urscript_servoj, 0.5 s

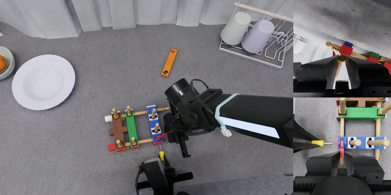R joints 19 108 51 -22 -16 116, 287 -101 86, 4 32 -95, 100 -10 0, 7. L joints -71 132 38 56 -48 -56, 222 -71 49, 84 -28 -47, 10 92 -38, 13. Camera 157 6 756, 36 -11 -92, -29 -96 1
servoj([0.3372, 1.8884, 0.8861, -0.3920, -0.2787, 2.0221]) # right
rq_move(234) # right
servoj([-1.2331, 2.3090, 0.6563, 0.9805, -0.8413, -0.9708]) # left
rq_move(219) # left

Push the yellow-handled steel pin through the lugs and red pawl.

rq_move(255) # right
servoj([-1.2141, 2.3064, 0.6599, 0.9866, -0.8341, -0.9561]) # left
rq_move(255) # left
